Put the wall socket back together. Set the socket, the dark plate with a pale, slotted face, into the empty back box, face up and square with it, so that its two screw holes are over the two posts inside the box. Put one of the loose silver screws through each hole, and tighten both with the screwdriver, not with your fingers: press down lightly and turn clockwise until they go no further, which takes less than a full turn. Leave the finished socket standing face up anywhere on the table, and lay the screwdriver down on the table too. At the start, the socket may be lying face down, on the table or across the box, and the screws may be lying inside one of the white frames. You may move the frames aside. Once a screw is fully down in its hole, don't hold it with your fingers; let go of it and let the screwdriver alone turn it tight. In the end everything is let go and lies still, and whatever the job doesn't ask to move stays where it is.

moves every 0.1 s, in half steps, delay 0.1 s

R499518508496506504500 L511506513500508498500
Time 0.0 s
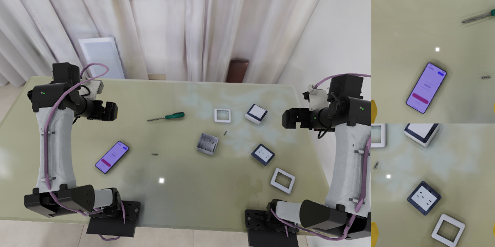C558 R603647342504587548600500492094 L428649357504589546599501489094

R499534516491512507500 L522512526500516498500
R498562526485520513500 L541524543500530496500
R496578534481526517500 L554530556500538494500
R496568530485524515500 L549524552502536494500
R496568526487528515500 L552522554507536492500
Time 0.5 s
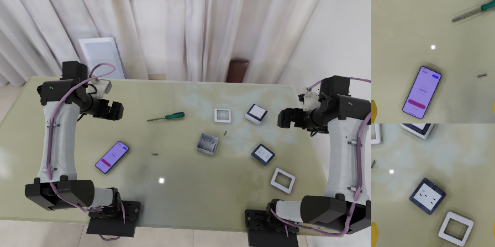C558 R602657345502591540599505484094 L433654361510590542597499477094

R494570524487530515500 L558522552509540493500
R493564520487526513500 L555518546507536492500
R493570520483528511500 L561522548507538492500
R491576517483530511500 L563526547507540490500
R491568511485528509500 L559522542509536491500
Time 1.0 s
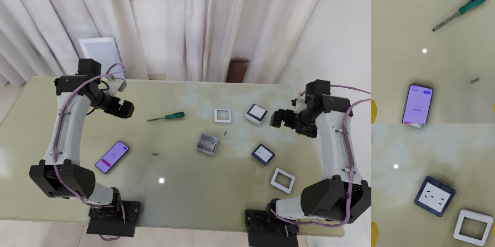C558 R601671349500595531594510468094 L442659369522590538590496457094

R490576505483530509500 L563526541507538490500
R488576503481532507500 L569528539509540491500
R488570501483528507500 L566524535509536491500
R488576497481530507500 L568528533507538488500
R488580493482532505500 L570528531507540488500
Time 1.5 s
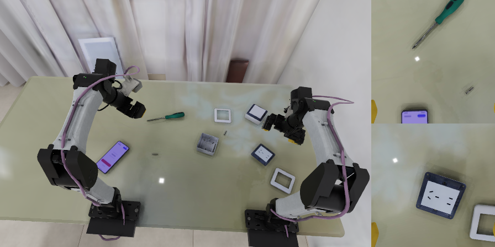C558 R599686350499598520587511452094 L453666375533589533579494439094

R489572491482530503500 L566526529507536488500
R485576485480530503500 L572530525507538486500
R485576481480532501500 L575532521509540487500
R488570477480530501500 L569530519507536486500
R490562477482528499500 L575534515507540486500
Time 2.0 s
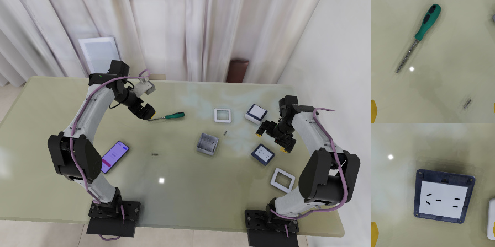C558 R596701348498600508578507437094 L465673378543587526564491423094

R492554477484526497500 L581536516507542484500
R493540479486520497500 L571530511507536484500
R497526482488514497500 L576534505507538484500
R501514486492508497500 L578536503507540482500
R501508486492504497500 L570530503507536484500
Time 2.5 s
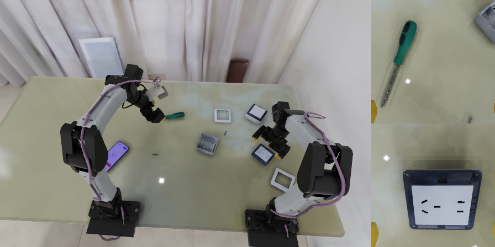C558 R595708347499600503569503428094 L477680380552584517545490411094

R499508484492502497500 L576536497505538482500
R499506484492502497500 L577540493505538482500
R499506484492502497500 L571534493505534482500
R499506486492500499500 L573538487505536480500
R499504486492500499500 L575538483505538480500
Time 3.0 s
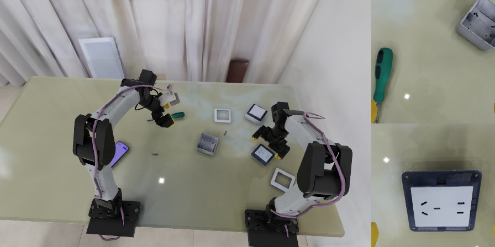C558 R595709346500600503568502427094 L490688379560580507525490404094

R499504488494500500500 L569534485505536480500
R499502492 L574538479505538480500
R500500496 L574540473506538478500
L566536475505534480500
L568538469504536478500
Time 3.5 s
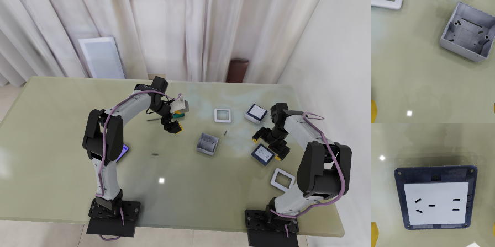C558 R595710345500600500568500427094 L502697375566575496504491400094

L570540467504538476500
L562536468504534478500
L561538462502534478500
L553532464502530478500
L548526467502528478500
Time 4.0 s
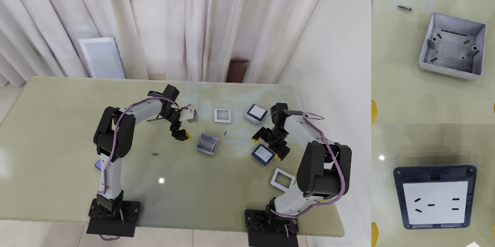C558 R595710345500600500568500427094 L513705369569570484483494402094

L542524469499524480500
L534516474499520484500
L528514476499518486500
L524512478497516486500
L521512479497514488500
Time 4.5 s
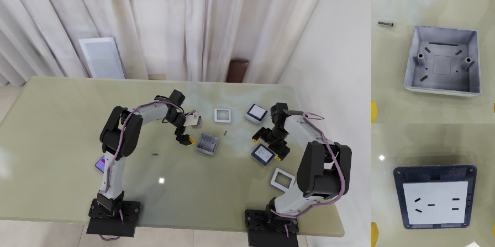C558 R595710345500600500568500427094 L519709365572566478472498404094

L519514479495512488500
L520514477495512490500
L520514477495512490500
L517512479495512490500
L513508481495510492500
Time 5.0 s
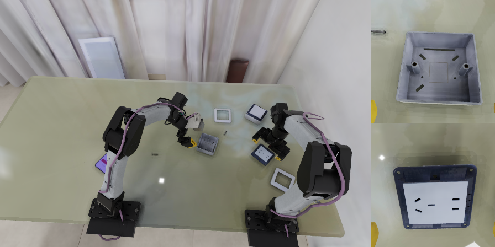C558 R595710345500600500568500427094 L521711364572564475467500406094

L509506485495506492500
L507502486494506494500
L507502488494504494500
L507500488494504494500
L507500488492504493500
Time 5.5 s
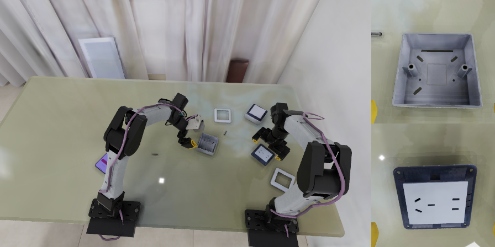C558 R595710345500600500568500427094 L522712363573564474466500406094

L505502488494504494500
L503504492494504496500
L502504494
hold
hold
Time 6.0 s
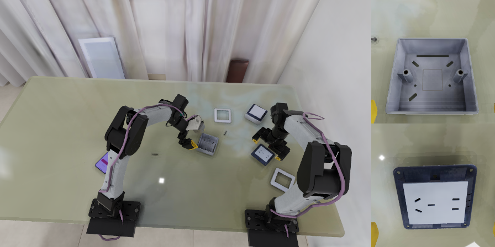C558 R595710345500600500568500427094 L522712361574561470464499407094

hold
hold
hold
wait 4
L500496502
L500496504
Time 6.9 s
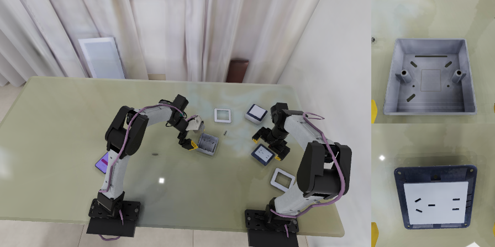C558 R595709345500600500568500427094 L522712361574560470464498407094

L500498504
hold
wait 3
R498504498 L504502500
R498506498 L512504499
R498510494 L516506499
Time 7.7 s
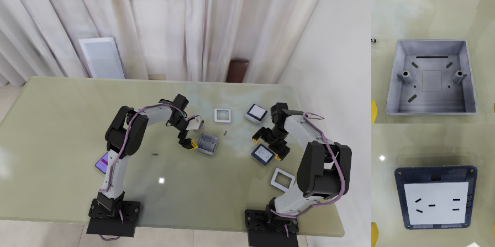C558 R595709345500600500568500427094 L523712361574560470463499407094

R499512492 L520508499
R499518488 L516514501
R499524486 L514518505
R499528484 L510520507
R499524486 L508516507
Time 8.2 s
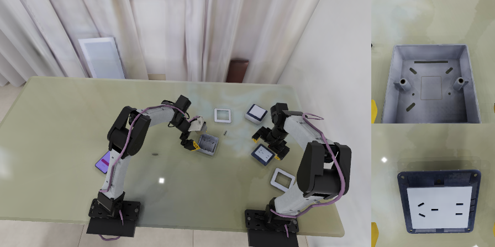C558 R595710346501600502568501427094 L525713360574560469462498407094

R497526486 L506518504
R497528486 L504520504
R497530486 L502524502
R499532486 L500528500
R499532486 L500530500
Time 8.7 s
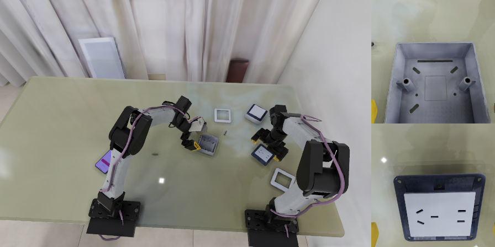C558 R595713346501600502568501427094 L526715361574560470462500407094

R499530486 L498532498
R497528486 L498534496
R497528486 L498534496
R499526486 L498530496
R499526484 L498528496
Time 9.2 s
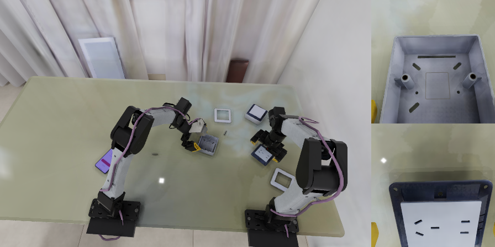C558 R595717346501600502568501427094 L526718362574560470462500407094

R499524484 L496524496
R497522484 L496522496
R497518484 L496520496
R497514484 L496518496
R497512482 L496518494
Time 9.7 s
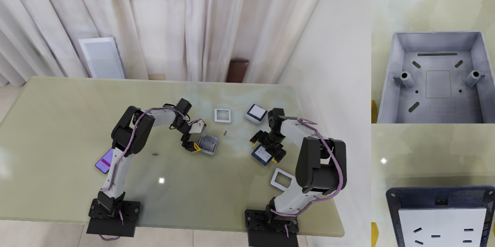C558 R595719346501600503568502427094 L526719362574560470462500407094

R497514482494500502500 L496518494
R499510484 L498516496
R499506492 L500510498
R498502496 L500504502
hold
